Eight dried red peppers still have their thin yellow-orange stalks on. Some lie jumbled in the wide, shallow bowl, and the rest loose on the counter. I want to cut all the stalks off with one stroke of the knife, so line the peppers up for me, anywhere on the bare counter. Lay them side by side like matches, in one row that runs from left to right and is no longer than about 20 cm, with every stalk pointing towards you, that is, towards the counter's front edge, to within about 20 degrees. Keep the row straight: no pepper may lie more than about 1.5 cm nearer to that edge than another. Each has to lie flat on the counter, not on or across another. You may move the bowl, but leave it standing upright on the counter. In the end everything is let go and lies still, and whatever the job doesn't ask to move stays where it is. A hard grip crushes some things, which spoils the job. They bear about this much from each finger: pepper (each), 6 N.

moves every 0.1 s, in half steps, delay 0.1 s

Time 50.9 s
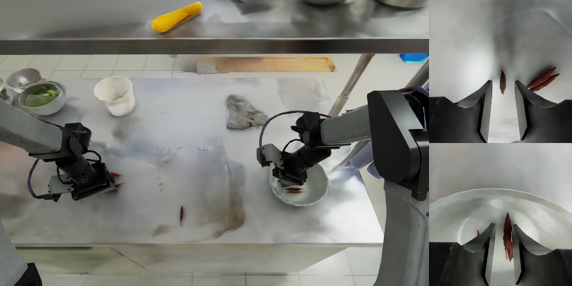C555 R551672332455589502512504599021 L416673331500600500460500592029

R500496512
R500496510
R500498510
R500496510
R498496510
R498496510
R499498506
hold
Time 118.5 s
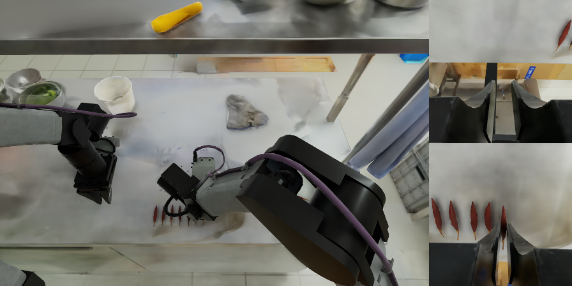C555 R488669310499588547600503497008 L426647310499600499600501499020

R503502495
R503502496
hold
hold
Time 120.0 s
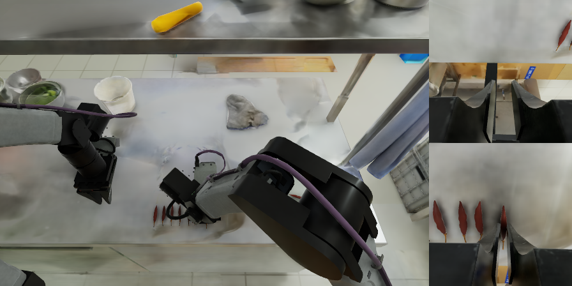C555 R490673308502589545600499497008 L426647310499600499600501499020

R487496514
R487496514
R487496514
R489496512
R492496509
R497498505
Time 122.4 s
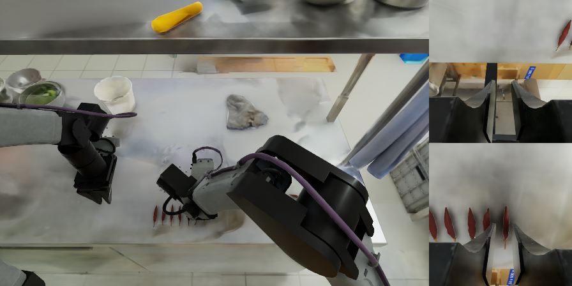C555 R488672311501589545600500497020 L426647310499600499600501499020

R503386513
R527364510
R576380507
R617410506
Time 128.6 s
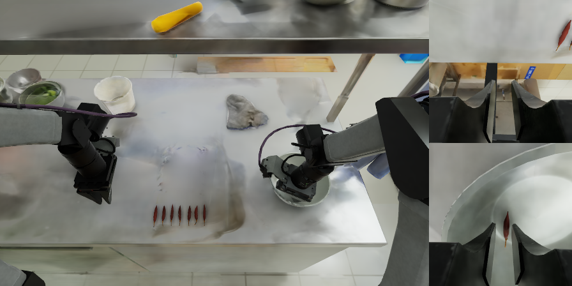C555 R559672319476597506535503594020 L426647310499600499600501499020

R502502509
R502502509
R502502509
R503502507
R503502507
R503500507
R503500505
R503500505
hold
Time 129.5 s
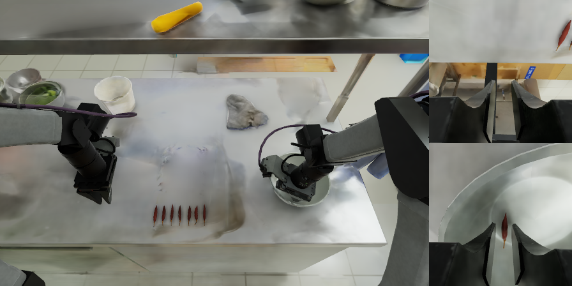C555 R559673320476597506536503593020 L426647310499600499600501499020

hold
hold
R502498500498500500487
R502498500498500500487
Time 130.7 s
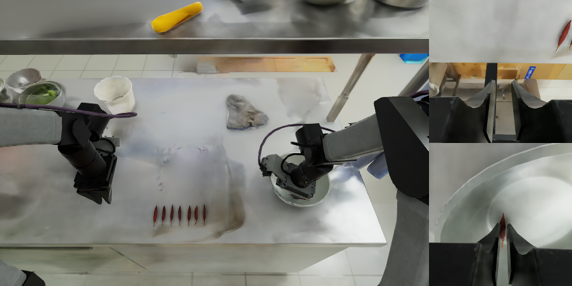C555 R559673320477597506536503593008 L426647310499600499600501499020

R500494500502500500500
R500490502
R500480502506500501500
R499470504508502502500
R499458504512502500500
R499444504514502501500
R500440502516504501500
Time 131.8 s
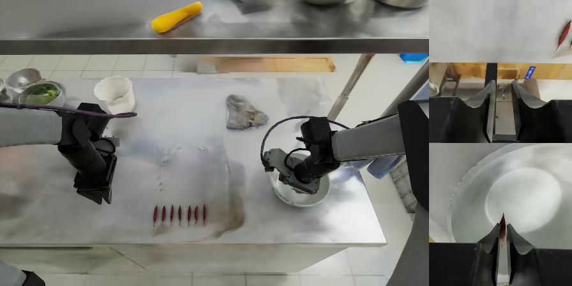C555 R559665321476596513536496593008 L426647310499600499600501499020

R499484496
R498484498506504501500
R500484500506504501500
R500486502506504501500
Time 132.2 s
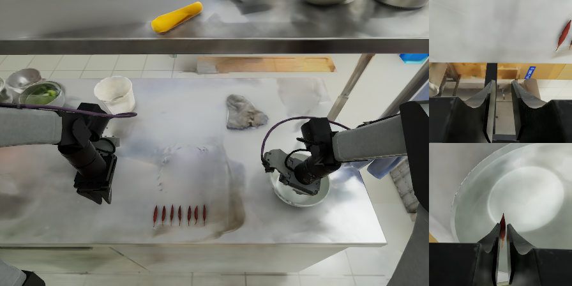C555 R559664320476596513536496593008 L426647310499600499600501499020

R498490508506502501500
R499496506
R499498504
R499500506
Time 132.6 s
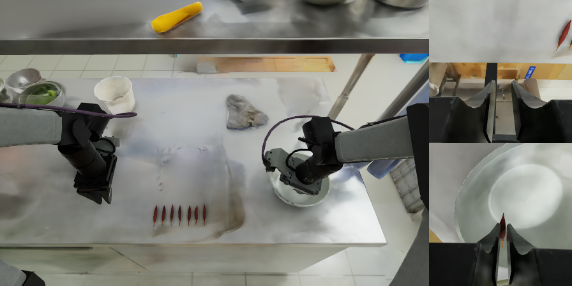C555 R559663320476596514537496593008 L426647310499600499600501499020

R499498506
R499498506
hold
hold
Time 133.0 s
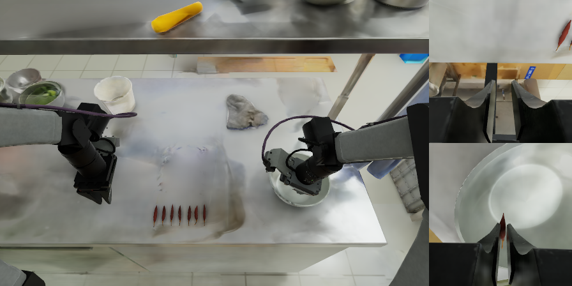C555 R559663320476596514537495593008 L426647310499600499600501499020

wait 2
R500488500
R500476500
R490448500500506500500
R478426496498510502500
R442430484492532500500
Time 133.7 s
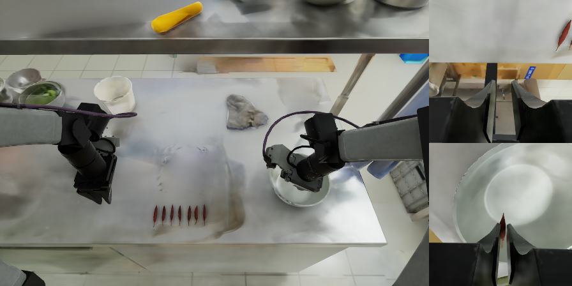C555 R558658322476595518539492592008 L426647310499600499600501499020

R408442481489552502500
R367468473485578501500
R348488467483600503500
R339494469485616503500
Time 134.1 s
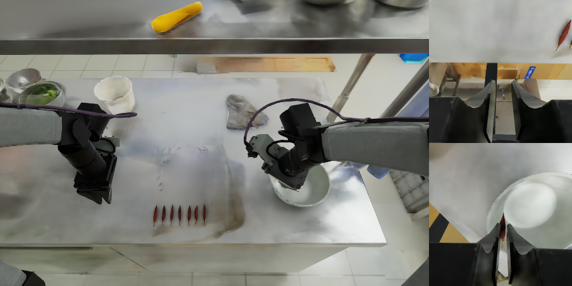C555 R541649319478595521556495583008 L426647310499600499600501499020

R338502475487626503500
R346518473485630503500
R355528470485630503500
R385554474488614500500
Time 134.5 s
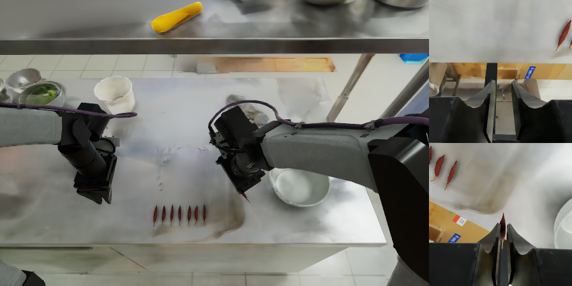C555 R510647315484595526589502546008 L426647310499600499600501499020

R412576480490598498500
R457604489491570494500
R487622495493546493500
R501602506499528494500
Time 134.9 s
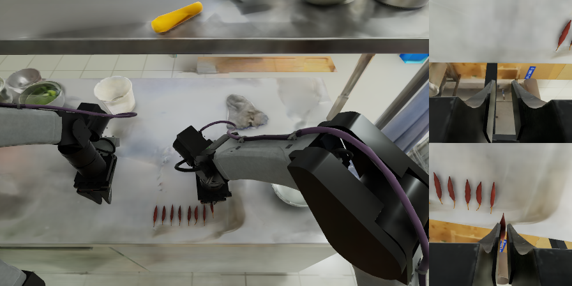C555 R495657310494597524600505507008 L426647310499600499600501499020

R499580514503516495500
R502550513505510497500
R506538509503506495500
R509532504501504494500
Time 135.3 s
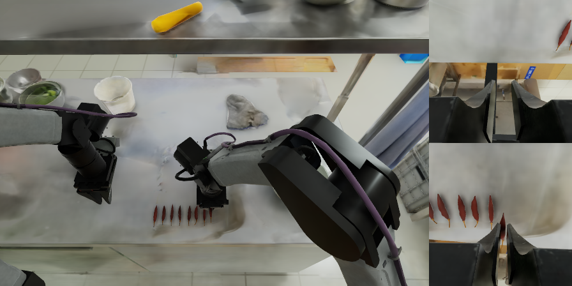C555 R494665311495597525600505498008 L426647310499600499600501499020

R512532500500502492500
R515534497498502489500
R515534497498502489500
R515528497498502491500
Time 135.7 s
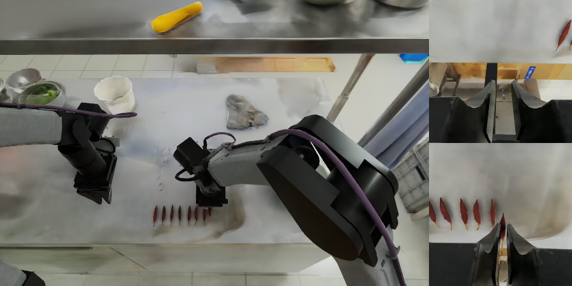C555 R494666311496597526600505497008 L426647310499600499600501499020

R508514500
R501502504
R497498504
R497498504
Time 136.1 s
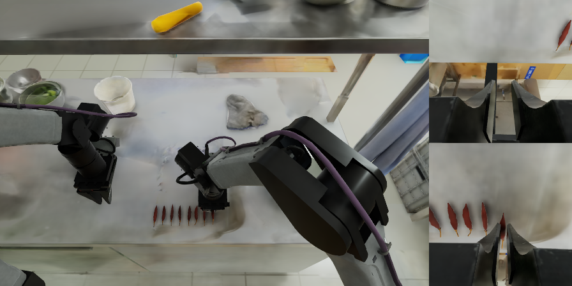C555 R495669311499597525600502497008 L426647310499600499600501499020

R495498503
R497498504
R495498503
R495498503
R496498501
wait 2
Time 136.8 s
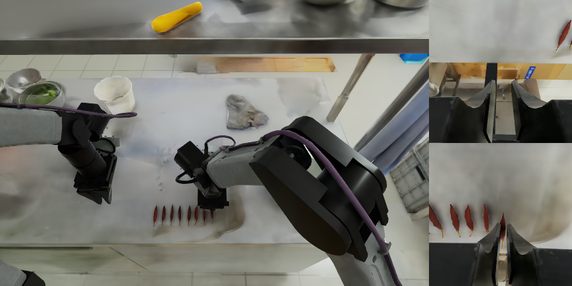C555 R495669311499597525600502497008 L426647310499600499600501499020

hold
R498504502
R495510505
R495512505
R497512504
R500510500498498500500
R498508502
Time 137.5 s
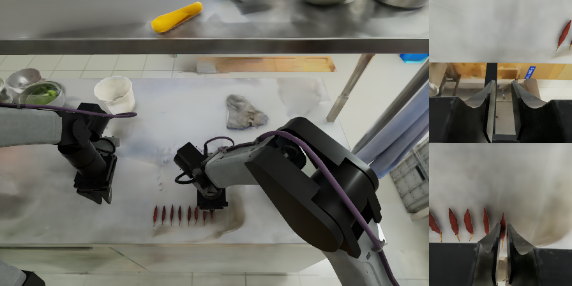C555 R495671312500597525600501497008 L426647310499600499600501499020

R498508502
R498508500498498500500
R498506500
R500506498
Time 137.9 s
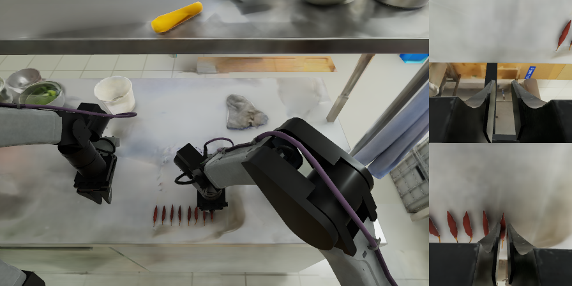C555 R495672312500597524600501497008 L426647310499600499600501499020

hold
hold
hold
R501502496
hold
R501502496
R501502496
R501502496
R501502496
R501502496
R501502496
R501502496
R503502496
R501502496
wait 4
R502500498500500500513
R502500498500500500513
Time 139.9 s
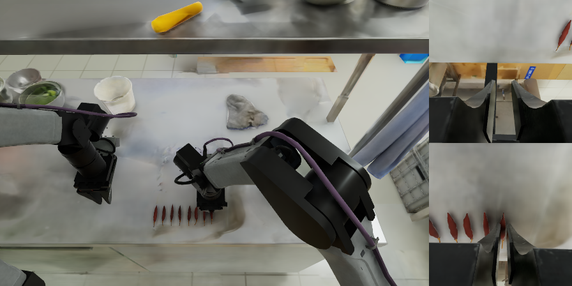C555 R494673312500597524600501497009 L426647310499600499600501499020

R502500498500500498510
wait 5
R495488505
R492476509
R484444517
R479414524
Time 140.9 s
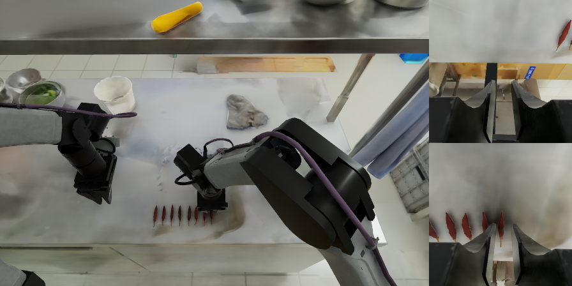C555 R495673312500597524600500497020 L426647310499600499600501499020

R496380520
R521358506
R570362488
R610384480
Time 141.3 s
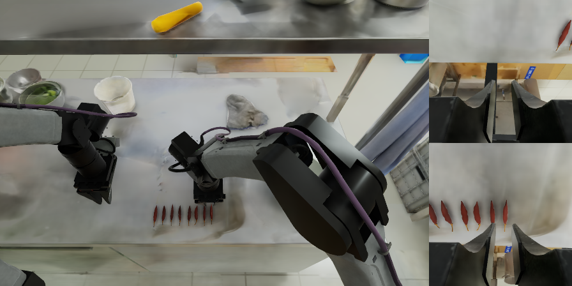C555 R494661314500597525600501498020 L426647310499600499600501499020

R643430468
R646462465
R605478475
R561478490503494505500
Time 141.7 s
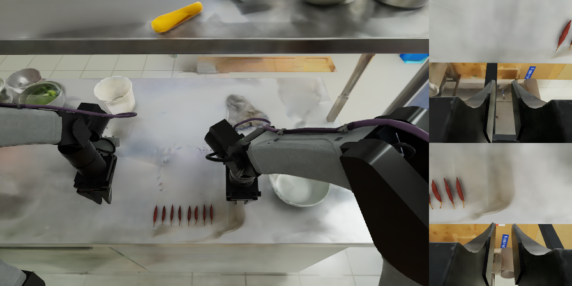C555 R516651308504597522600497494020 L426647310499600499600501499020

R517474508507494507500
R500474512509494508500
R493474513509496508500
R496476511509498508500
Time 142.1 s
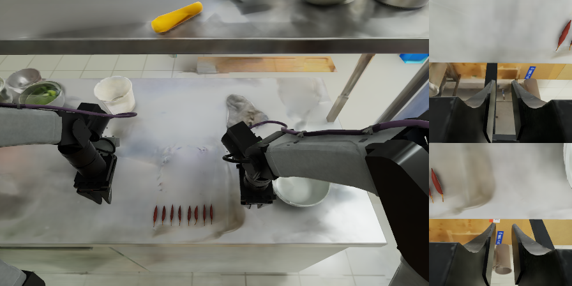C555 R522651307504598521600497496020 L426647310499600499600501499020

R496476509507500507500
R496474509507500507500
R496478509507500506500
R497486504
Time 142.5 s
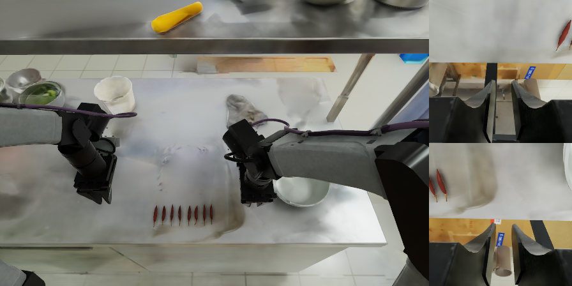C555 R521649308501597523600499497020 L426647310499600499600501499020

R500498500
hold
hold
hold
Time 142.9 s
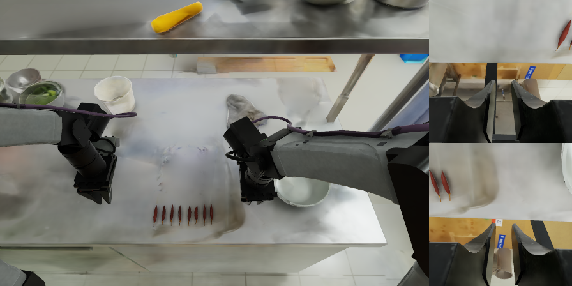C555 R521648308500597524600500497020 L426647310499600499600501499020

hold
hold
hold
hold
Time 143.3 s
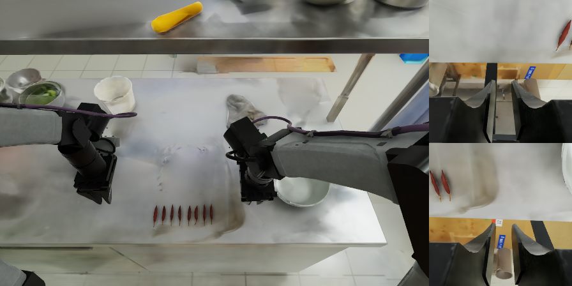C555 R521648308500597524600500497020 L426647310499600499600501499020

hold
hold
hold
hold
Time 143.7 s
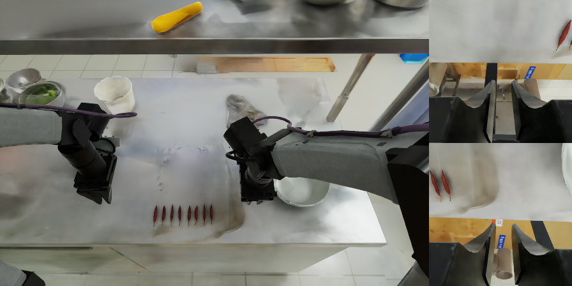C555 R521648308500597525600500497020 L426647310499600499600501499020

hold
hold
hold
hold
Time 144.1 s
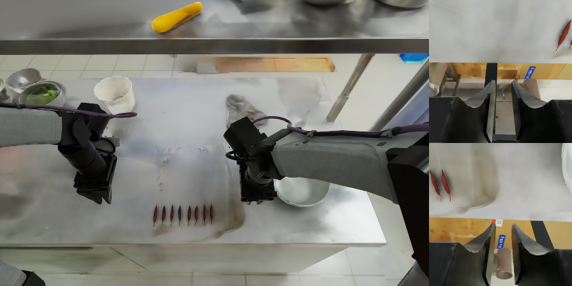C555 R521648308500597525600500497020 L426647310499600499600501499020

done
